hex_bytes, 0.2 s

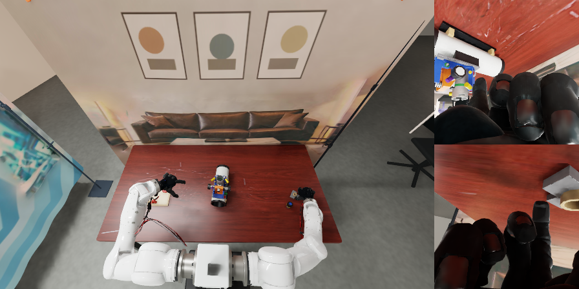R 569 1262 543, -29 94 20, -56 0 -83, 38, tips -58 -130 168, -30 -174 164, -30 -151 102, -14 -149 95, -2 -130 70. L -266 1036 494, 39 91 -16, 38 0 93, 73, tips -57 113 204, -35 196 198, -1 133 118, 2 131 100, 14 126 83. Camera 1282, -1 77 63, 100 2 0

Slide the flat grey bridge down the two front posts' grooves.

810804823800800800962800800800800800800800800800800800800800800800800800800800800800301800800800800800800800800800800800800800800800
